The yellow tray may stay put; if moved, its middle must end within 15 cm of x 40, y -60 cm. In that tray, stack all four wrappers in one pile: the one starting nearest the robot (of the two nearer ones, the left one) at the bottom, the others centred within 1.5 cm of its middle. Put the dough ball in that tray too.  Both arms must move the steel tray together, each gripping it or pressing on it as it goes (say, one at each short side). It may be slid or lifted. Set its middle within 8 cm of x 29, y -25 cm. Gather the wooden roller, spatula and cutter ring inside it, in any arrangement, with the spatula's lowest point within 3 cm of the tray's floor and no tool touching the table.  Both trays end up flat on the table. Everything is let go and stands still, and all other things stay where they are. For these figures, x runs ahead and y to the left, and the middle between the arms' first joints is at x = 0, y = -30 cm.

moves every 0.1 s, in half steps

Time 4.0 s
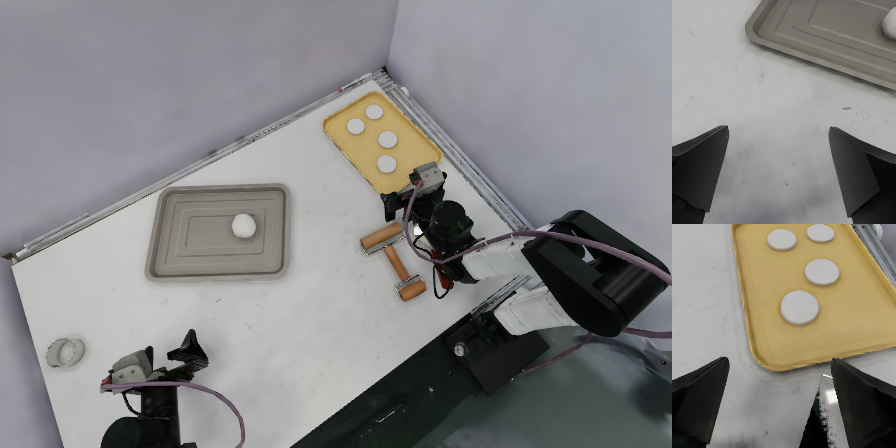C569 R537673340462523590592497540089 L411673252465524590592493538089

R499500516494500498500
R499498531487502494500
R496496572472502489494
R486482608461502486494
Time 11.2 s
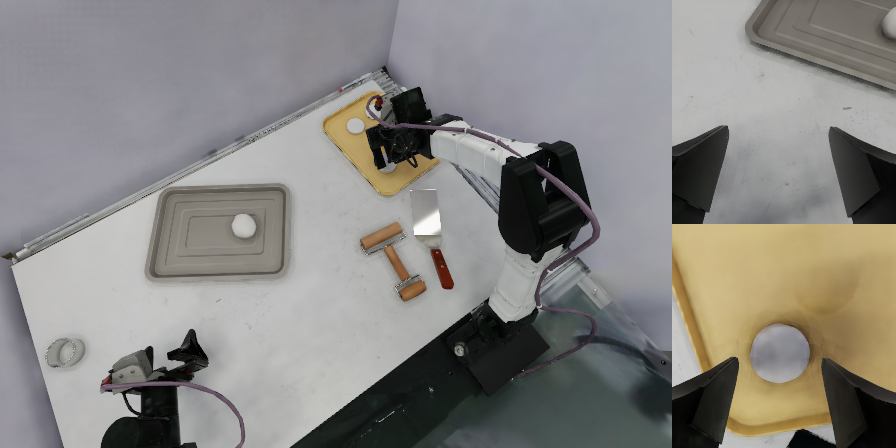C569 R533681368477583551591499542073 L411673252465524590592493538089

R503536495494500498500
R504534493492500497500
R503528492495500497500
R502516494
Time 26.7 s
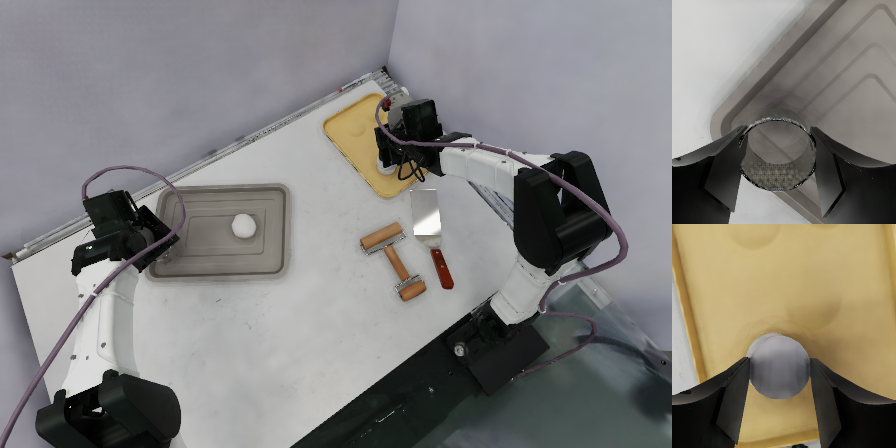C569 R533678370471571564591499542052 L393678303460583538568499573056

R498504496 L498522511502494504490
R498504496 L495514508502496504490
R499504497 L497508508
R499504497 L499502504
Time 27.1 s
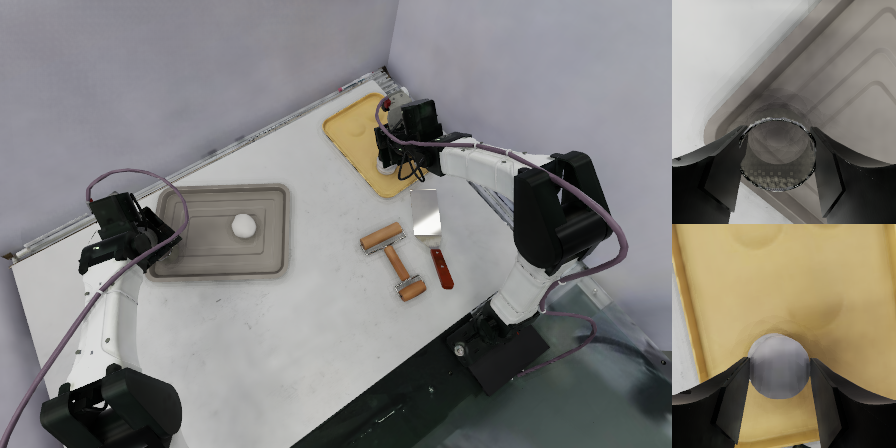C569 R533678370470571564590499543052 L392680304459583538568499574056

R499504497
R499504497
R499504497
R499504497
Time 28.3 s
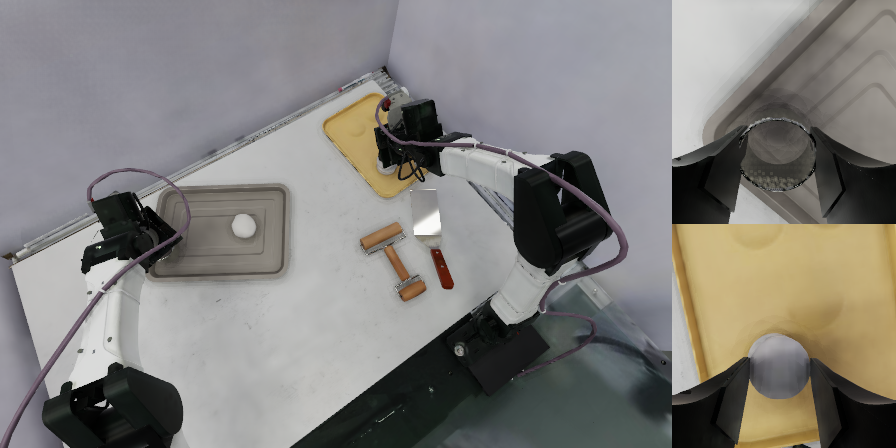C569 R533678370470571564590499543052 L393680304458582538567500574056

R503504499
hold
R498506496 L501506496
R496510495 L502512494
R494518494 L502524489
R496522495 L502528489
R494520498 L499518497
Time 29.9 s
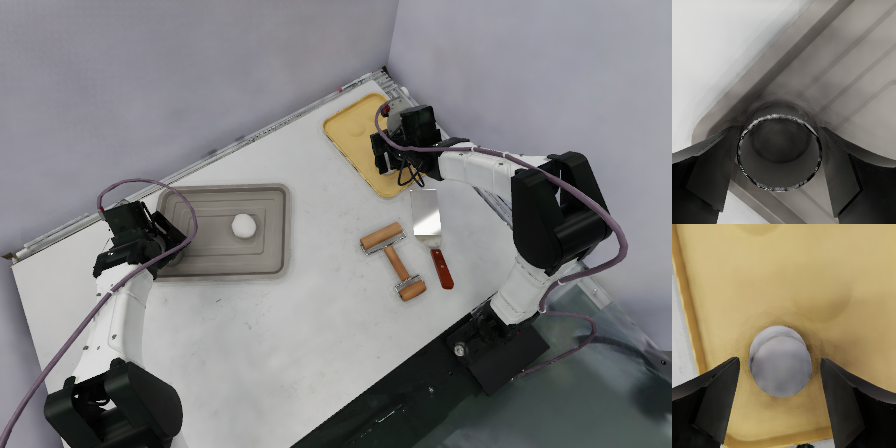C569 R532680367470572562590500543071 L393686303458583537567500574071

R445410467498512499500 L487400516511530509494
R415392451502518501500 L478398531519550515494
R385404427502526501492 L469420544528576519487
R376432409498532499492 L458430561538592522491
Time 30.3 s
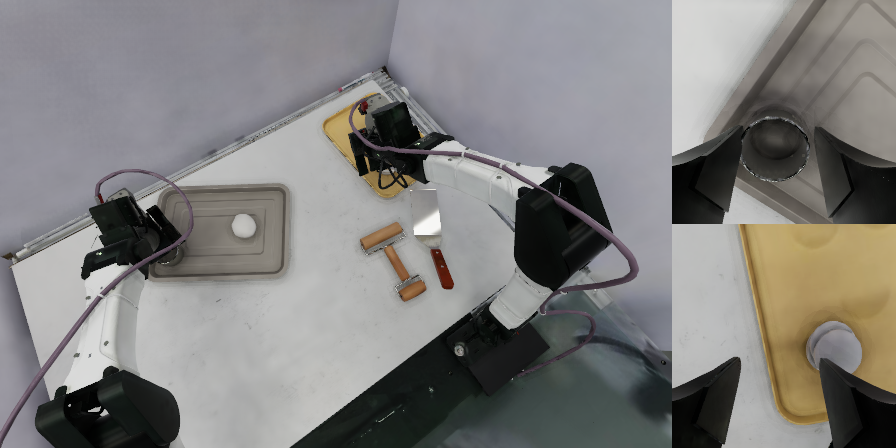C569 R516669358471572563591501542066 L392681306464580549581500559061

R381464401495540497489 L451452568547600523492
R388482405493546496495 L451466575552604522500
R392502410494550494495 L467492572547592519500
R395524412491550492500 L484524564539580514500
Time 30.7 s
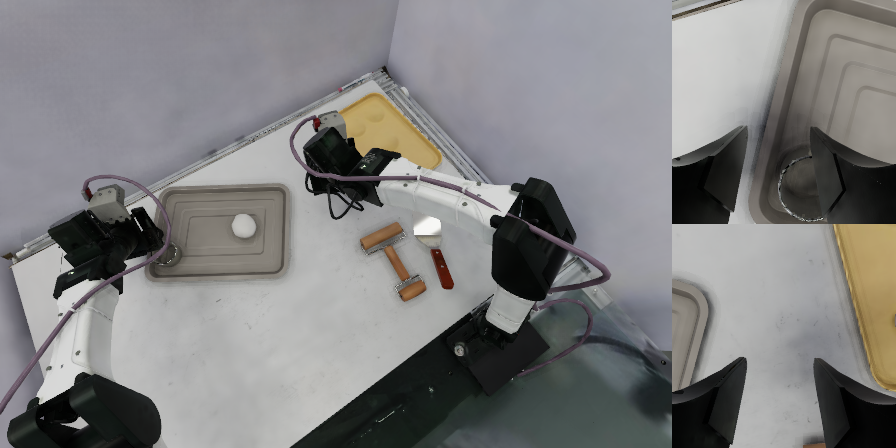C569 R494664343475573564594504533059 L384679312481567571596498528056

R402540409492550490500 L502540549528558509500
R405542411494550491500 L506532538522540507500
R419552423497546491500 L507504529517526507500
R500500500500500500500 L500500500500500500500
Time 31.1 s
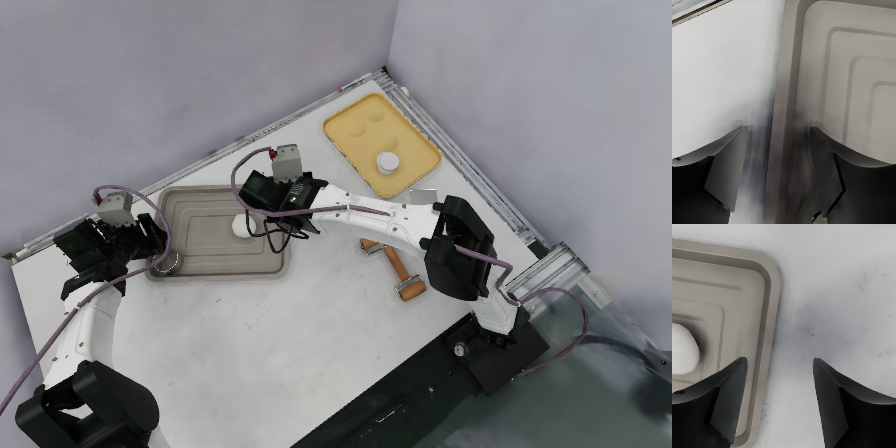C569 R469672325484577562598505518058 L382686315492562578599497513056

R500500500500500500500 L500500500
R521482519 L500502493
R484454525508504510500 L503502495
R481466507506500506500 L503502495
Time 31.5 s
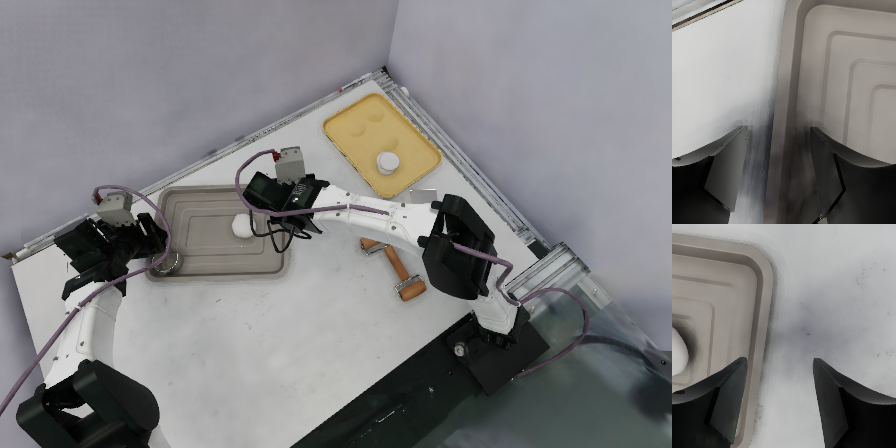C569 R472674326485578561598504518058 L382686316491562578599497513056

R490478501 L503502495
R492478505 L503502495
R492478505 L503502495
R495482504 L503500495
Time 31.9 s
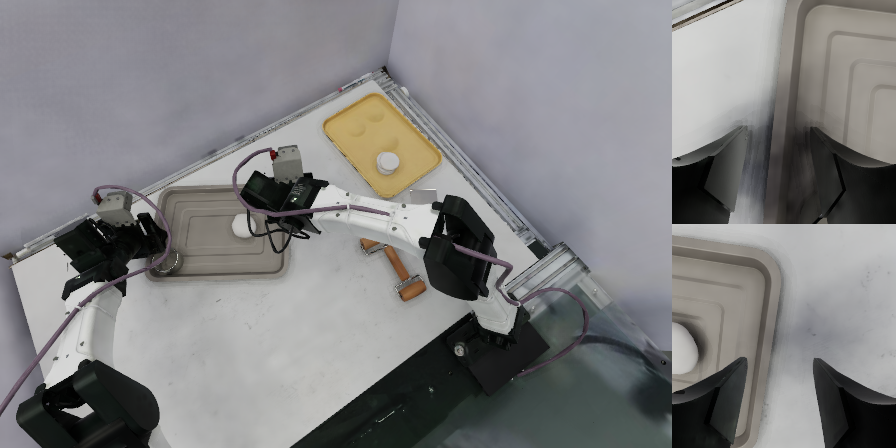C569 R471671327483577562598507519058 L382686316491562578599497513056

R502492501 L503500495
R507500500 L503500495
R509504501 L503502495
R506502502 L503502495
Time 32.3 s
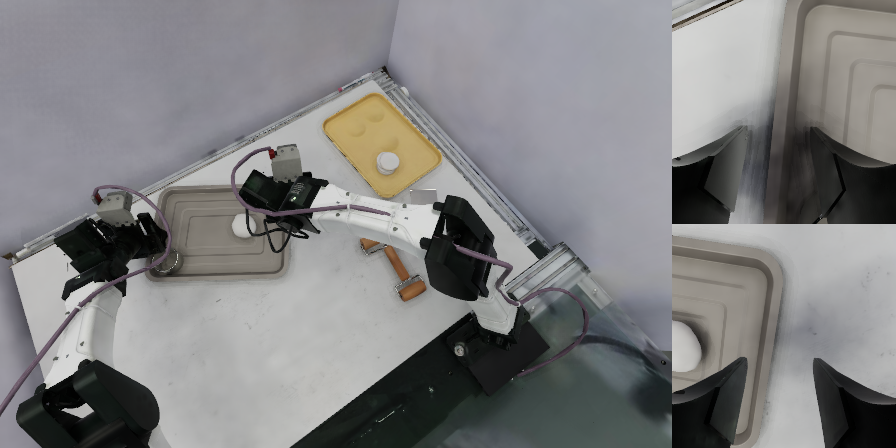C569 R471671326484577561598506519058 L382686316491562578599497513056

R503500502 L503502495
R502500504 L502500497
L502500497
L502502497
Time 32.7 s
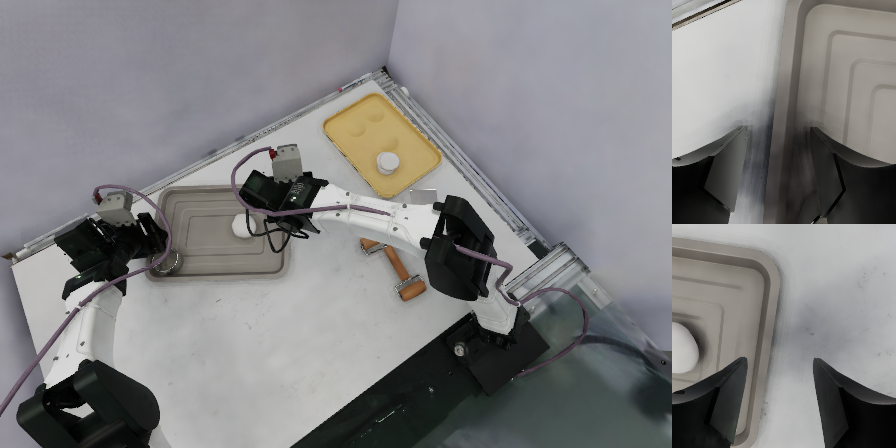C569 R471671326484577562598505518058 L382686316491563577599497514056

L502502497
hold
R495506492501504498488 L502498501500502500492
R491508485501506498488 L501494506500502500492
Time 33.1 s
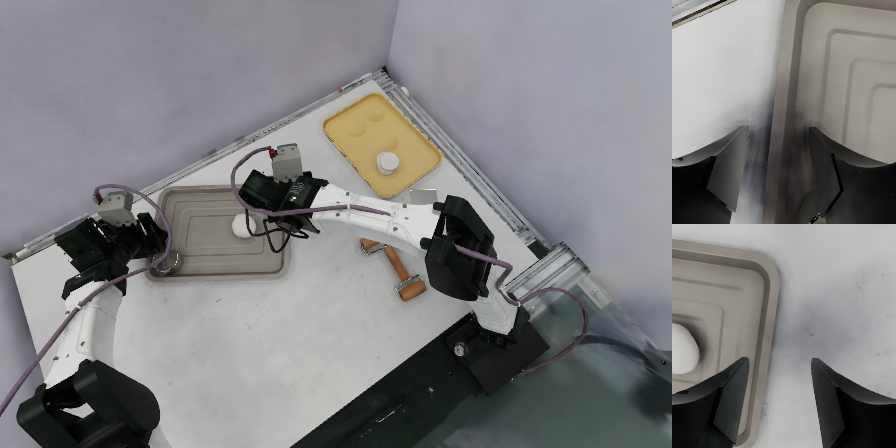C569 R471670326485576563598505518051 L382686315491563577599497513051

R480520465501514496500 L502488518500506500504
R475534448499522490505 L499482531502510501506
R480552444499524487510 L498484547507514504505
R490566446498526484509 L499492557511518505500
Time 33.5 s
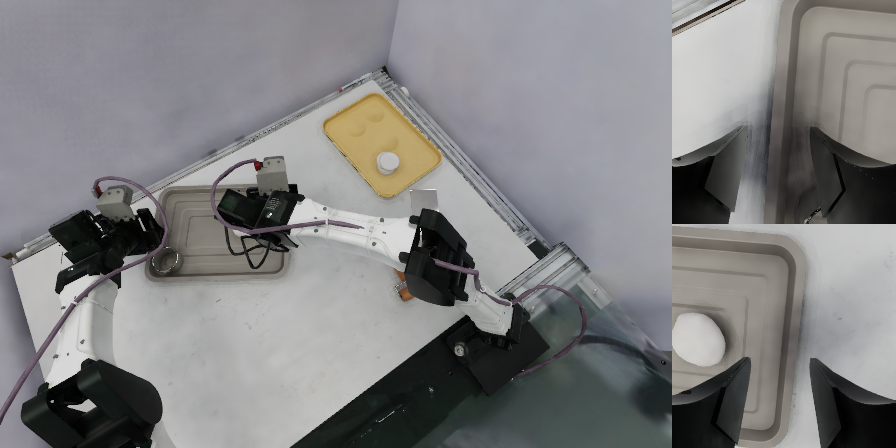C569 R463673319489576565599505512054 L382684317493566575599498511056

R513576465497522486505 L504508548509516504500
R519576489499518490500 L505516539511514502500
R523566501500512493500 L504512531512512500500
R522562507500508493500 L502506530514508500500
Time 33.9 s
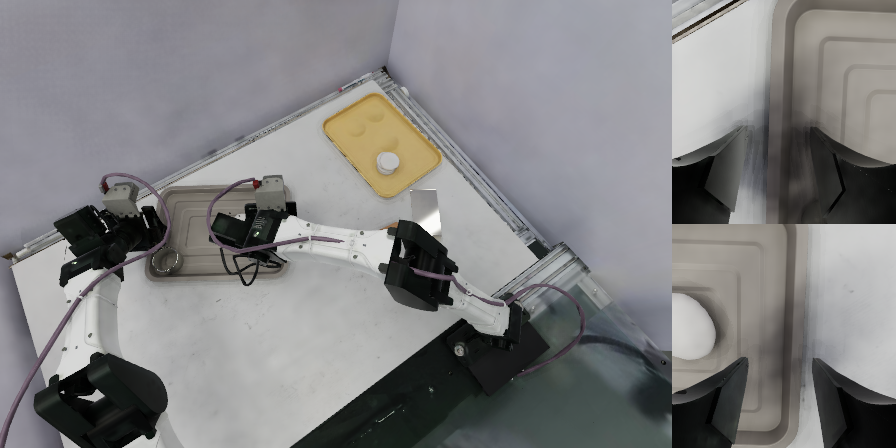C569 R463680315495576565600501506056 L383686319496567574600499507056

R517556507499506494500 L503506528514508500500
R514552507501504496500 L501506527514506500500
R514542507 L501506527514506500500
R514534507 L501506527514506500500
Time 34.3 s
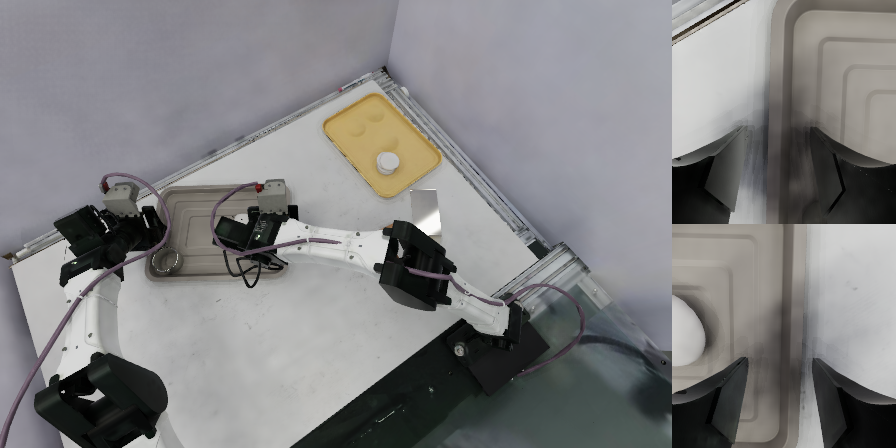C569 R463684315496576565600501505056 L383686319496567574600499506056

R513528506 L501506527514506500500
R514528507 L501506527514506500500
R516528505499502494500 L500506526514506500500
R517528507499502494500 L499506521512504500500
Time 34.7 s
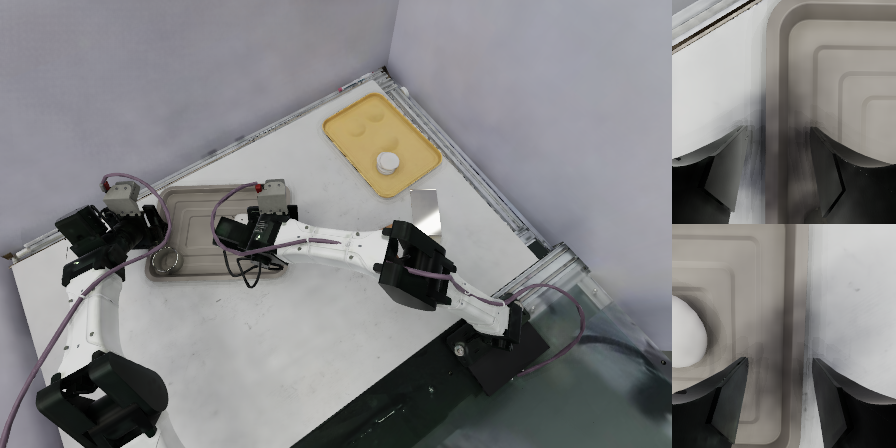C569 R463684315495576565600502505056 L383686321498565576600499504056

R516526505499502494500 L497506515507500500500
R511518505 L496506507
R506508506 L496506502
L496506499
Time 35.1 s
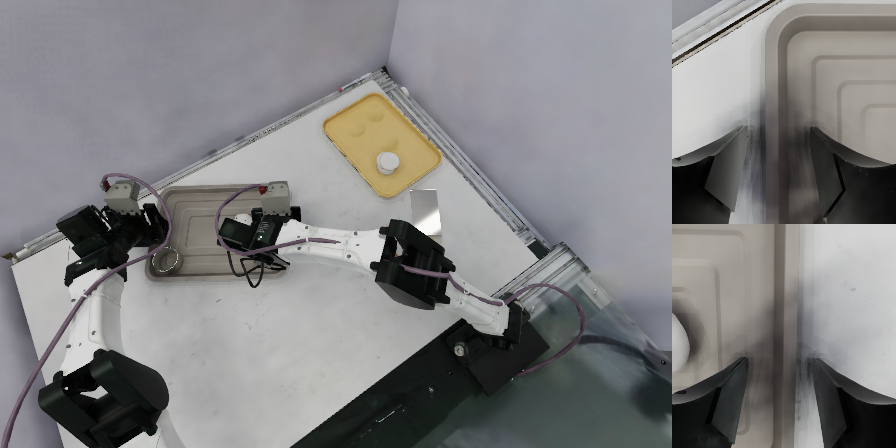C569 R465687316498576565600500504056 L383686323499562579600499502056

L497506498
L498506496
L498506496
L498506496
L498506496
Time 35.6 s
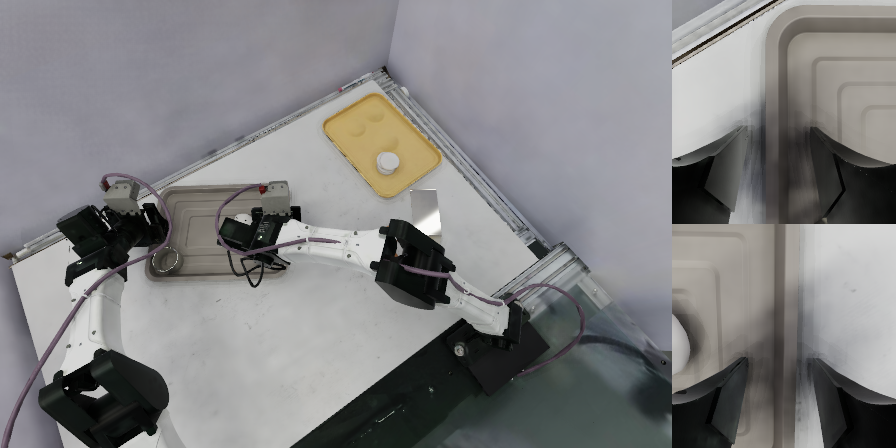C569 R465687316498576565600500504056 L383686323499561579600498503056

L498506496
L498506496
L498506496
R504502498498500499474 L499512497497500501474
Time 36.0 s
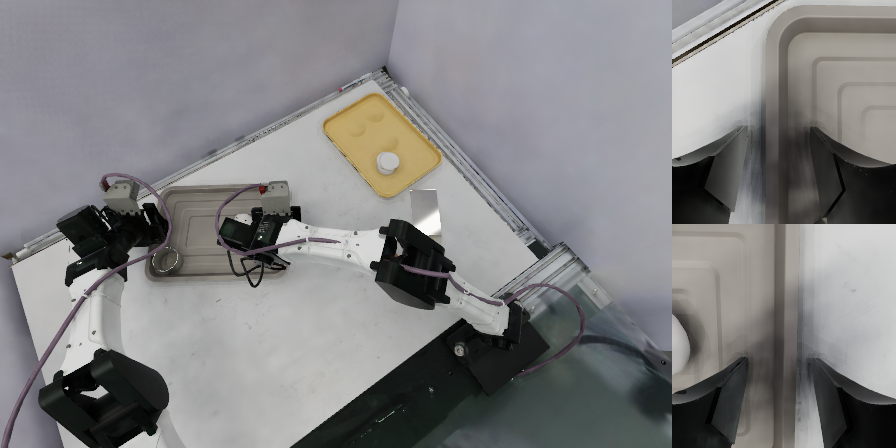C569 R465687316497576565600500504053 L383686323499561579600498503052

R504506498498500499474 L499518497497500501474
R506506499498500499460 L498516496497500501460
R507506497499500497469 L493516493496500502468
R506506494497500498474 L495518492496500502476
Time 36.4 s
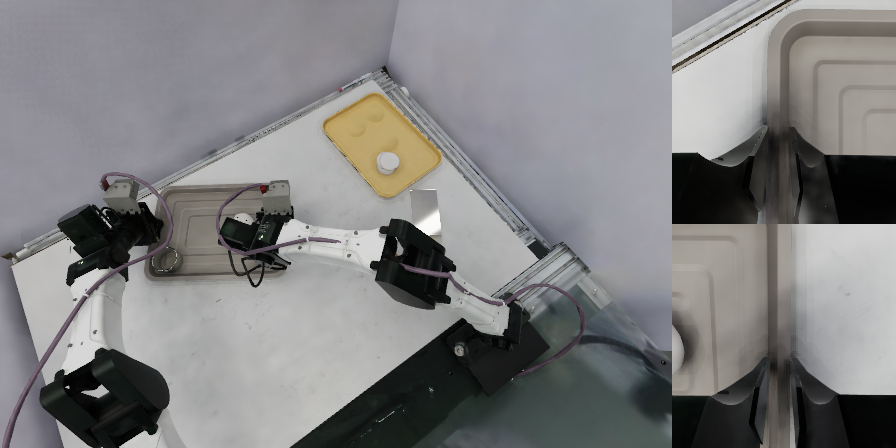C569 R465687317499575566600499503019 L382686324497561580600499504019

R498504492496498499483 L504518491494502498483
R498504492496498499483 L504518491494502498483
R498504492496498499483 L504518491494502498483
R498504492 L504518491
R498504492 L504518491
R500494493 L504506491
R500482493 L504492491
R504472486 L507482486
R508460481 L513472480
R519454467 L526466464
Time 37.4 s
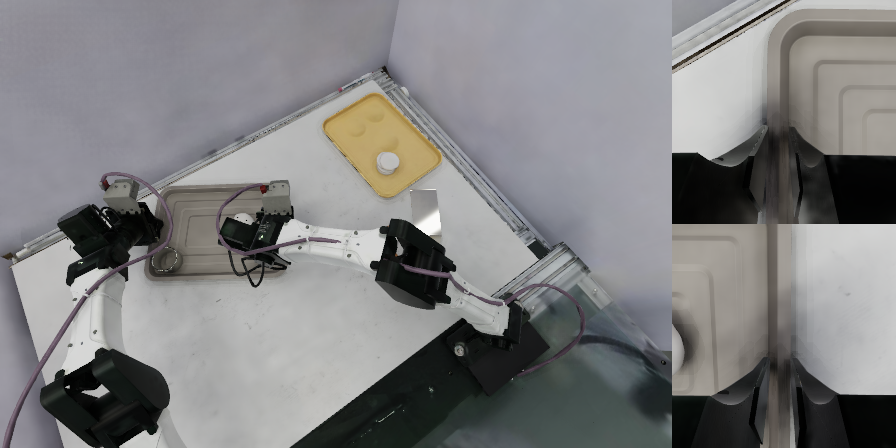C569 R466687316499575566600499503019 L383686323497561579600499504018

R535448451 L540460450
R557448432 L560458430
R566446421 L570456422
R569448421504502505490 L574456419
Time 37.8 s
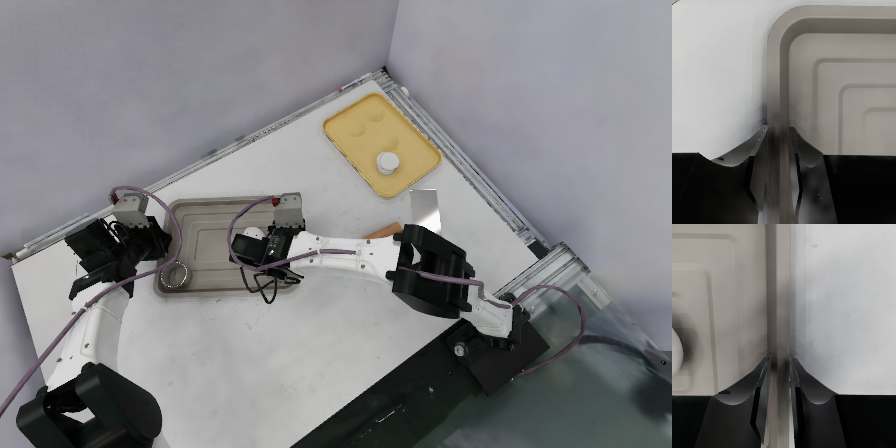C569 R475687305501578562600496504017 L392686312499565576600497504018

R566450424506502509490 L574456424508502503490
R563454426508504510490 L570456429509502504490
R560454427510504511490 L568456432511502505490
R559454429510504511490 L567456434511502505490
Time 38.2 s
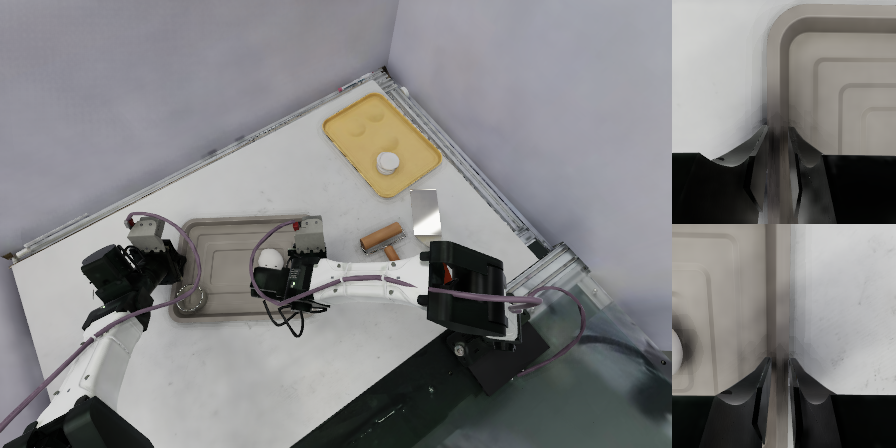C569 R487686292501579561600496504016 L403686298500566575600496504018

R560456430510504511490 L570454433510502507490
R560456434510504511490 L569456435510502507490
R558456437511504509490 L568456440511502505490
R549460446511506509490 L559458450511502505490
